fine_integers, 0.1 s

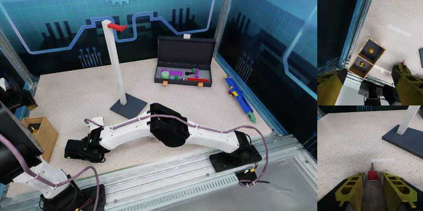R 261 202 13, 84 -4 -54, -4 -100 0, 36. L 260 435 228, 23 10 -97, 37 -93 0, 93. Camera -225 73 694, 64 -17 -75, -26 -96 0
26075,20194,1340,27369,-517,14953,3608,26038,43481,22790,-30092,-5824,-3824,9300

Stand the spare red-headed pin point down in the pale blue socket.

26125,20345,1340,27431,-500,14823,3554,26048,43484,22792,-30090,-5822,-3844,9300
